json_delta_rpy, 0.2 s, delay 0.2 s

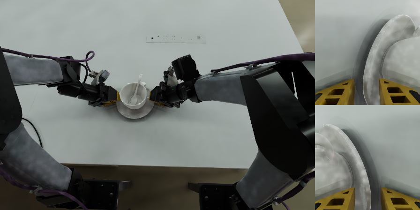R 326 24 24, 12 70 -70, -3 -71 -71, 23. L 324 177 25, 12 -71 -70, 2 -70 71, 23. Camera 54 -4 568, 42 3 -91, 3 -100 -2

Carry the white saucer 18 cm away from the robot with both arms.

{"right": {"grip": 0.18}, "left": {"grip": 0.18}}
